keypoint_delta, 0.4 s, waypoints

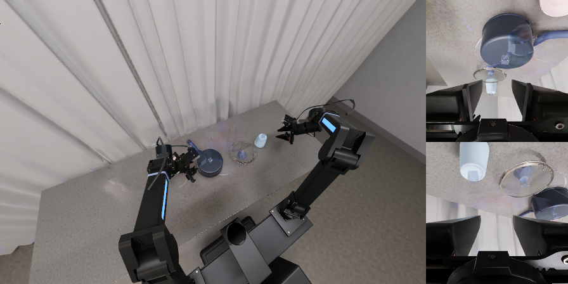R 373 658 454, -62 74 26, -42 -4 -91, 45. L -95 658 260, 51 78 36, -59 0 81, 43. Camera 884, 0 85 52, 100 0 0

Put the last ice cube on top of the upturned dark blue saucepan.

done
